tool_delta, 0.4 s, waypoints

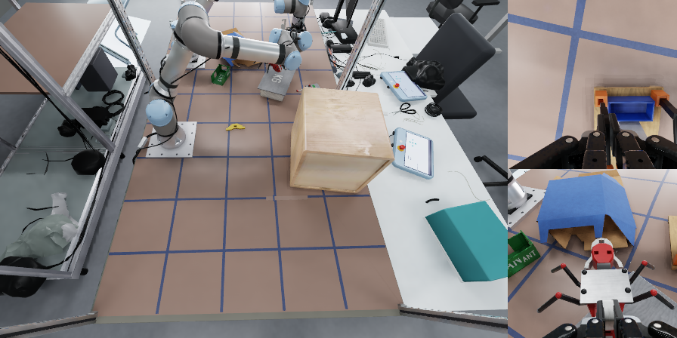R 133 791 1197, -38 70 61, 88 6 48, 11. L 282 886 1448, -1 100 6, -97 0 -23, 8. Camera 993, 2 87 49, 100 -2 0

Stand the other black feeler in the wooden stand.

R500500500500500500489 L500498504499502500492
